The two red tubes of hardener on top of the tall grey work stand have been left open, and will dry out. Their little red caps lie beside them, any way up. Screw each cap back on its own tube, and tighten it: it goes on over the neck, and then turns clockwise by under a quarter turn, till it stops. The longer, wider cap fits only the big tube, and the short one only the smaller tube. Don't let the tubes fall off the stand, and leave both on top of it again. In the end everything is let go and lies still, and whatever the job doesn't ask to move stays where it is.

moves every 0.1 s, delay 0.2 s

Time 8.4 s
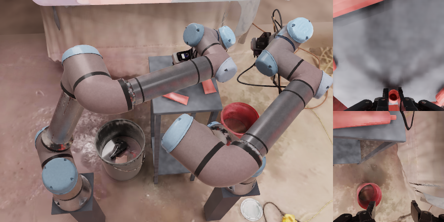C558 R604722457492589545501455589061 L514744450436577507489500401017

hold
hold
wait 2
L500499500500500500520
L500499500500500500520
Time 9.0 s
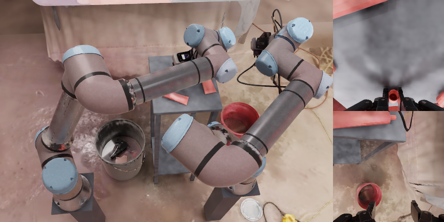C558 R604722457492589545501455589061 L514745450436577507490500401017

L500499500500500500520
L500499500500500500520
L500496500500500500513
L500494500
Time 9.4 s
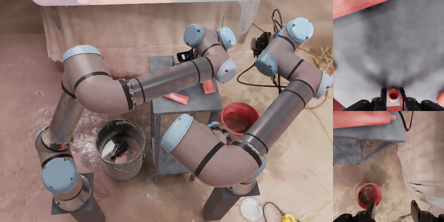C558 R604722457492589545501455589061 L514745450436576507490500401036

L500486500
L500479500500500499500
L499479500499500491500
L499482500498500483500
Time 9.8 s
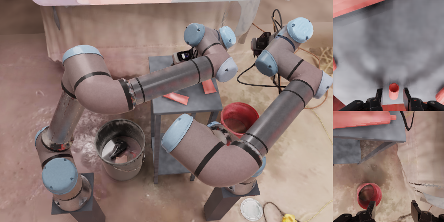C558 R604722457492589545501455589061 L514743450436576507490500401036

L498488500497500468500
L498495501496500455500
L498500501495500447500
L498502501495501443500
